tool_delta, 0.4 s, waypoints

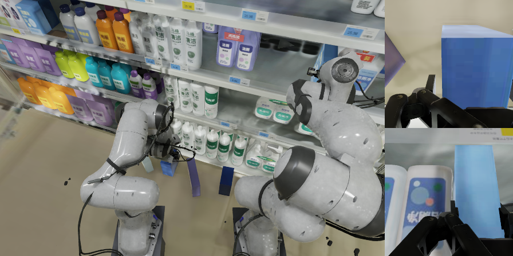R 504 705 780, 29 67 69, -93 2 37, 48. L -197 1432 827, 0 100 1, -95 -1 32, 89. Camera 1559, -3 80 60, 100 3 0

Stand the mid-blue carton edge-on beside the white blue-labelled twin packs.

R500505499500499500540 L501501487500501499456
